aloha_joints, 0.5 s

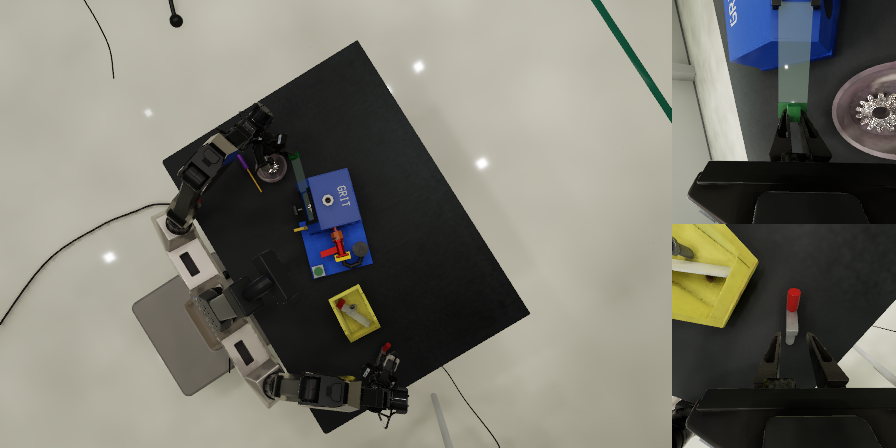R joints -44 85 -58 28 40 -63, 300 -444 77, 33 19 -92, 51 -86 0, 37. L joints 20 94 -66 15 -57 123, 410 317 102, 42 -62 -66, -72 21 -66, 16. Camera 382 -31 1459, 3 5 -100, 85 -52 0
[0.343, 1.641, -1.146, 0.258, -0.997, 2.139, 0.16, -0.772, 1.478, -1.014, 0.483, 0.697, -1.099, 0.37]

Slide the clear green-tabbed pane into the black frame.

[0.325, 1.629, -1.122, 0.228, -0.986, 2.119, 0.00, -0.772, 1.478, -1.014, 0.483, 0.697, -1.099, 0.37]
